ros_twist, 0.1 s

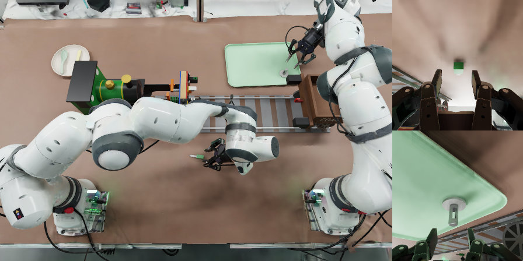R 622 -443 77, -47 53 -70, -72 -69 -4, 44. L 164 -13 36, 12 62 -77, -99 17 -2, 44. Camera -92 21 1039, 35 1 -94, 0 -100 -1

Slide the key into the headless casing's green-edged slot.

right_twist: {linear: {x: 0.000, y: 0.000, z: 0.000}, angular: {x: 0.00, y: 0.00, z: 0.00}}
right_gripper: {position: 0.044}
left_twist: {linear: {x: 0.007, y: 0.028, z: -0.026}, angular: {x: 0.00, y: 0.00, z: 0.00}}
left_gripper: {position: 0.044}
